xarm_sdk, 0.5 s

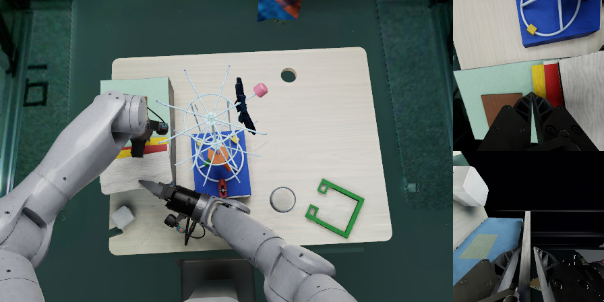R 321 169 129, 44 90 0, 0 0 100, 23. L 450 162 140, 12 -3 -99, -99 9 -12, 0. Camera 149 -38 1163, 23 -1 -97, -5 -100 0
right.set_servo_cartesian([321.4, 168.9, 129.1, 89.9, -0.1, 153.7])
right.set_gripper_position(248)
left.set_servo_cartesian([449.9, 161.6, 139.5, -173.0, -1.0, -95.4])
left.set_gripper_position(0)

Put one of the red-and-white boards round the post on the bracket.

right.set_servo_cartesian([321.4, 169.0, 129.3, 90.0, -0.1, 153.7])
right.set_gripper_position(241)
left.set_servo_cartesian([452.8, 160.2, 132.5, -172.7, -1.3, -95.3])
